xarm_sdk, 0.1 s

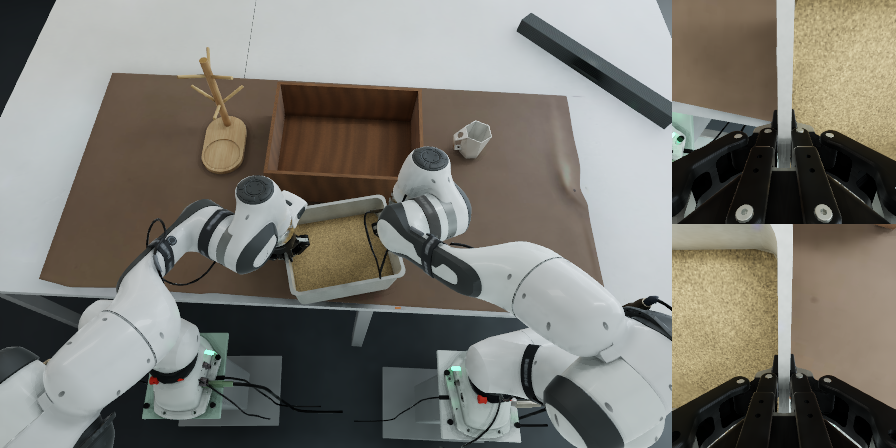R 291 -135 124, -6 10 -99, 26 -96 -11, 9. L 225 124 124, 0 -8 -100, 26 -96 8, 9. Camera -163 -15 1139, 43 2 -90, 6 -100 1
right.set_servo_cartesian([291.4, -135.5, 123.7, -173.4, 1.7, 15.3])
right.set_gripper_position(88)
left.set_servo_cartesian([225.3, 123.9, 123.5, 175.5, 1.0, 15.0])
left.set_gripper_position(85)

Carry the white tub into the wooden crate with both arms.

right.set_servo_cartesian([294.2, -124.4, 146.3, -172.9, -0.3, 14.8])
right.set_gripper_position(0)
left.set_servo_cartesian([233.1, 106.9, 144.8, 173.1, -0.4, 15.0])
left.set_gripper_position(0)
